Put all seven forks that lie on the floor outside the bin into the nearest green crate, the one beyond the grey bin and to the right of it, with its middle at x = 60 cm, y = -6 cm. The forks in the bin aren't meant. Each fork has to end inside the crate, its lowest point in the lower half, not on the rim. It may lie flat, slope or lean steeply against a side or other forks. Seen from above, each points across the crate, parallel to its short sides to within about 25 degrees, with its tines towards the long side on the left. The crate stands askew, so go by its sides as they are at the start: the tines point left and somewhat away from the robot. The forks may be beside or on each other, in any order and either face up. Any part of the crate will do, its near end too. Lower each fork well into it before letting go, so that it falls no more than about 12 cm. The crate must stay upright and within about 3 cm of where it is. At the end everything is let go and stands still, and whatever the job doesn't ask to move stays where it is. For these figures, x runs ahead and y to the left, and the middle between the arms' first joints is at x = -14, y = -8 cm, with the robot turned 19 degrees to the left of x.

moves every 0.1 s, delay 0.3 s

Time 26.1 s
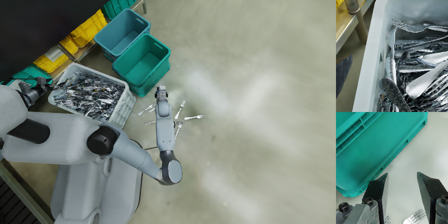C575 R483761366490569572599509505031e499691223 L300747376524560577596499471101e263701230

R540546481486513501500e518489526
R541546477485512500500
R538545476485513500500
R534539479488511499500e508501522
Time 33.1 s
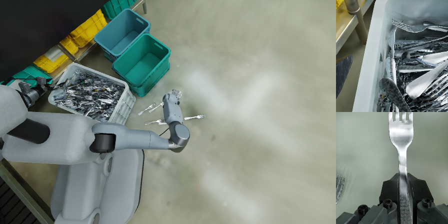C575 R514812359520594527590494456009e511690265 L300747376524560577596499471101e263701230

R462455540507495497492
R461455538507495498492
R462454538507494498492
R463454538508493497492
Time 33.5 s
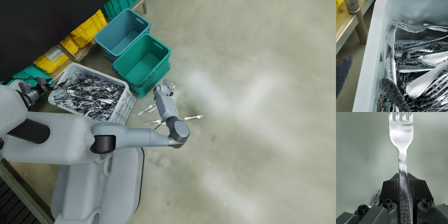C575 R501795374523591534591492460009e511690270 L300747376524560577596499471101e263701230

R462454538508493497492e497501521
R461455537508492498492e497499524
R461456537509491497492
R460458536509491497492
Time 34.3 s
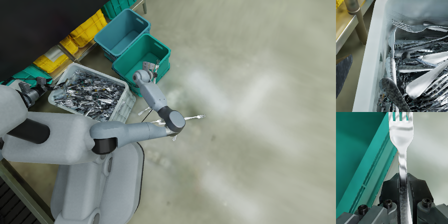C575 R471762403521580557597491477009e506695285 L300747376524560577596499471101e263701230

R459493533506484494492
R464506529504483494492
R472523525501482493492e494489524
R478534521498481491492e494485526
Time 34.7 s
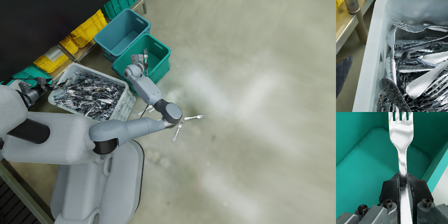C575 R452751418511571569599487497009e502695296 L300747376524560577596499471101e263701230

R486547516495480488492
R489556512493480488492
R496563506490482487492
R502563504488484486492e479489535
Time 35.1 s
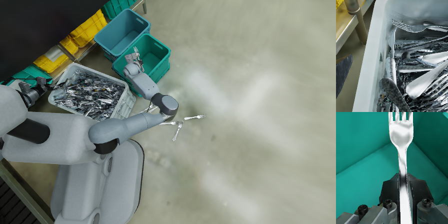C575 R440759426500570572595479521009e499693305 L300747376524560577596499471101e263701230

R504562502488485486492e473490537
R508560503488486485492
R509560500488489486492
R509558499489492487492
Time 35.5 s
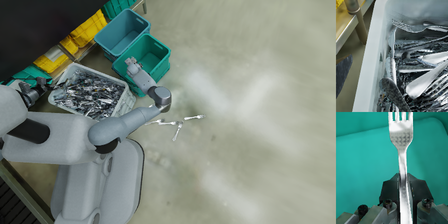C575 R434788428493581558578468554009e489692318 L300747376524560577596499471101e263701230

R510553499491495490492
R509547500493496492492
R511540499496498494492
R510533500498500496492
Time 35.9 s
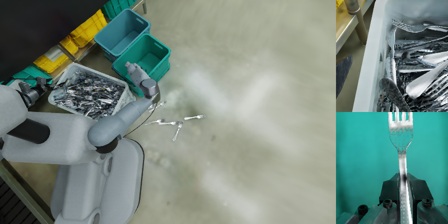C575 R434812428499590543562467571009e473694330 L300747376524560577596499471101e263701230

R509526499
R506520499
R505514498
R504510498
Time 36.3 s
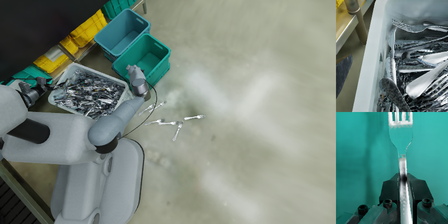C575 R435827428504592538558467575009e459700334 L300747376524560577596499471101e263701230

R503506499500500499522
R502503499500500500522
R501501499500500500517
R502501499499500500505e499497503
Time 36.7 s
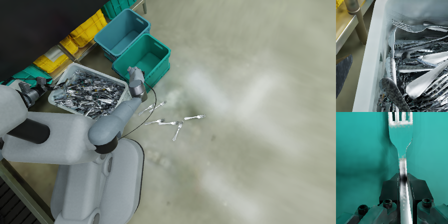C575 R436832428505592538558467574010e455703333 L300747376524560577596499471101e263701230

R502501498e499497503
R503499501
hold
hold
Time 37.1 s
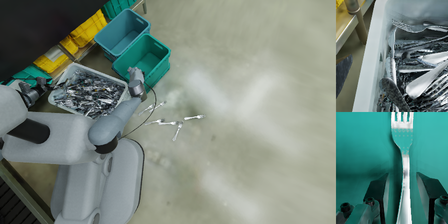C575 R436833427504593537558467575029e454703334 L300747376524560577596499471101e263701230

hold
R500495500
R500489501
R499477502
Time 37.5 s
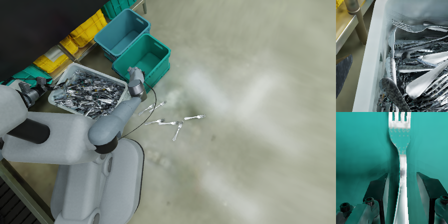C575 R436832427505593537558467575030e454703334 L300747376524560577596499471101e263701230

R497469501502500501500
R494456502506502506500
R491448501508504510500
R493441497510509512500
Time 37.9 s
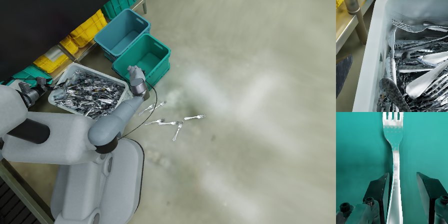C575 R438826427505592538558466574030e461699334 L300747376524560577596499471101e263701230

R492438493512512514500
R495440484513515515500
R499444476512517514500e544491459
R502448469511519514500e537491460
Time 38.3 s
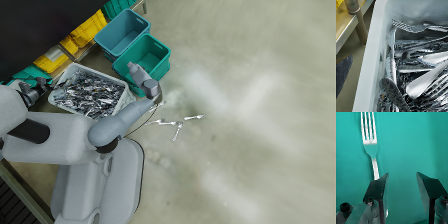C575 R439804428499587550570465562030e481691326 L300747376524560577596499471101e263701230

R505449467510520513500
R510456461508522513500
R512460459507523513500
R516471455504524512500
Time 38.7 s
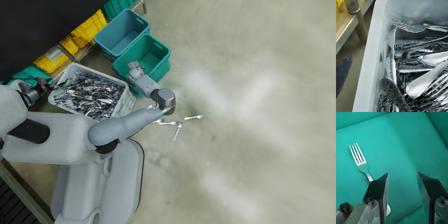C575 R443781420501576565590471532030e498687310 L300747376524560577596499471101e263701230

R518480453502525511500
R521493450500525510500
R522503448499525510500
R524517447498525509500
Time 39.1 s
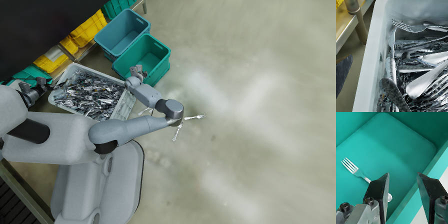C575 R451766407512570570599484499030e506686297 L300747376524560577596499471101e263701230

R524526448497524509500e503508476
R524534448495522509500e502509478
R524537450494522508500
R523539452494522507500
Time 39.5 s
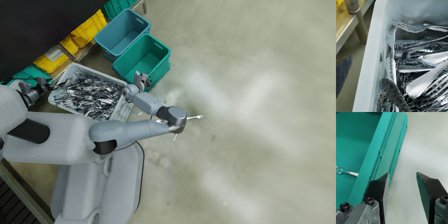C575 R463767385529573561591499458030e510686286 L300747376524560577596499471101e263701230

R523541454494521506500
R525543453493520505500
R525543453493520505500
R524542454493519505500
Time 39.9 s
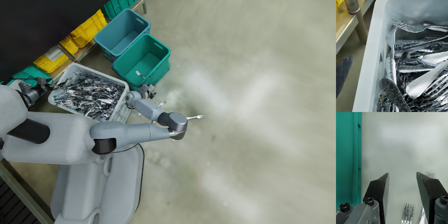C575 R472781366537581545572506431030e511688279 L300747376524560577596499471101e263701230

R524542454493518505500
R525541454494518505500
R525541453494518505500e499506478
R525539452494517505500e499506475
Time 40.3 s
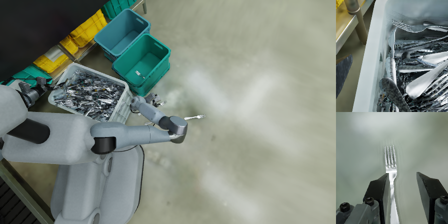C575 R480796350540587529552504415030e511690275 L300747376524560577596499471101e263701230

R523537452495517506500
R521532457497514505500
R522527462497511504500
R517522468498509504500
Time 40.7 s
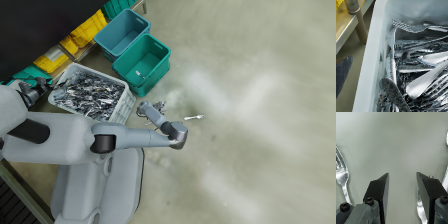C575 R490814330536593510526501404030e511691267 L300747376524560577596499471101e263701230

R516518473499507503500e499500483
R511516480499505502500e498503485
R506515484499505502500
R502513490500503502500
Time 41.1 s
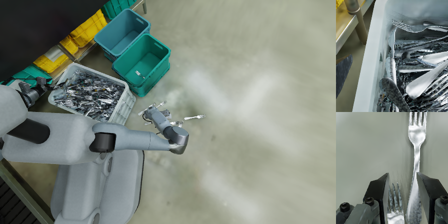C575 R497823317531595504512500401030e511690261 L300747376524560577596499471101e263701230

R502511493
R500507495
R499503497
R499502497
